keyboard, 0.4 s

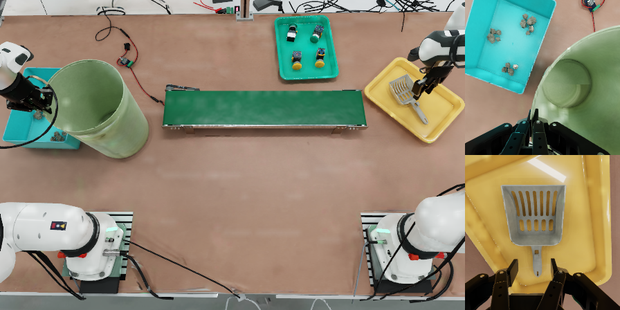R 712 948 559, 12 97 -23, 90 0 44, 55. L -586 749 399, 0 100 0, 94 0 34, 4. Camera 1034, -2 95 32, 100 2 0

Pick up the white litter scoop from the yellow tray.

R> d5 f35 s10 x1 L> d1 r24 w1 z40
